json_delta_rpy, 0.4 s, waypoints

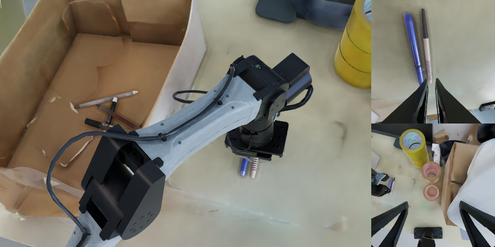R 274 -352 310, 50 1 -87, 0 -100 -1, 98. L 304 -32 37, -11 -5 -99, -21 -98 7, 17. Camera 0 -1 855, 41 12 -90, 5 -99 -11

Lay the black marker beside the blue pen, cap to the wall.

{"right": {"position": {"x": -0.1, "y": 0.1, "z": 0.1}}, "left": {"position": {"x": 1.4, "y": 0.7, "z": 6.1}, "rotation": {"roll": -0.3, "pitch": -0.5, "yaw": 0.0}}}
